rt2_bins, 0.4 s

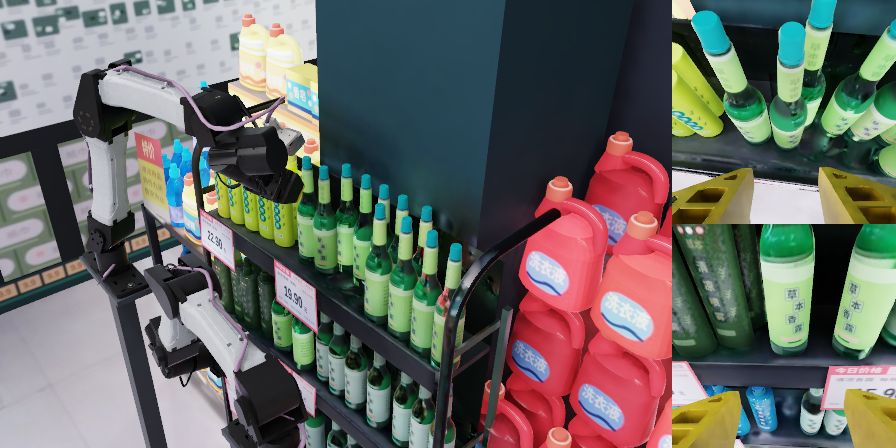R 186 148 -202, 95 9 -31, 9 -100 0, 56. L 257 15 231, 75 12 -65, 17 -99 2, 34. Camera -324 -866 796, 53 67 -52, 78 -62 -1

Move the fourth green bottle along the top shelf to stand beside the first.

0 129 128 128 129 128 128 105 128 127 128 127 127 128 160
